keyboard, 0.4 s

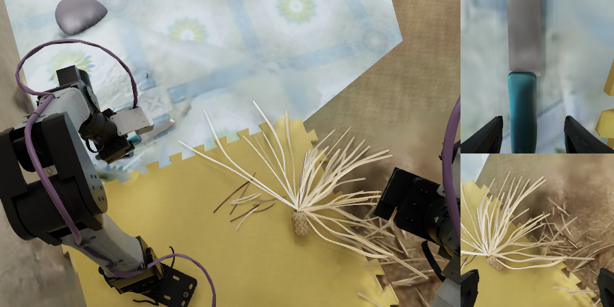R 275 502 104, 20 89 42, 91 -1 -41, 90. L -250 787 298, 16 99 6, 50 -3 -86, 49. Camera 805, 0 94 33, 100 0 0

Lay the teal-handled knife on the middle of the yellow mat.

L> d1 f9 x1
